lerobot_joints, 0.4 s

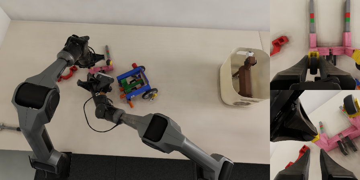R joints 65 145 -102 72 -38 -7, 376 219 71, 84 43 -34, 12 -74 -66, 16. L joints -14 116 -83 6 52 -26, 427 236 86, 21 6 -98, 22 -97 -1, 19. Camera -3 0 878, 37 2 -93, 6 -100 0
{"right_j1.pos": 65.0, "right_j2.pos": 144.7, "right_j3.pos": -101.9, "right_j4.pos": 71.6, "right_j5.pos": -38.2, "right_j6.pos": -6.9, "right_grip.pos": 17, "left_j1.pos": -13.9, "left_j2.pos": 115.7, "left_j3.pos": -83.5, "left_j4.pos": 5.7, "left_j5.pos": 51.7, "left_j6.pos": -26.0, "left_grip.pos": 20}

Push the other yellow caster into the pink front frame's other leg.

{"right_j1.pos": 65.0, "right_j2.pos": 144.7, "right_j3.pos": -101.9, "right_j4.pos": 71.6, "right_j5.pos": -38.2, "right_j6.pos": -6.9, "right_grip.pos": 16, "left_j1.pos": -13.9, "left_j2.pos": 115.3, "left_j3.pos": -82.3, "left_j4.pos": 5.6, "left_j5.pos": 50.0, "left_j6.pos": -25.8, "left_grip.pos": 0}
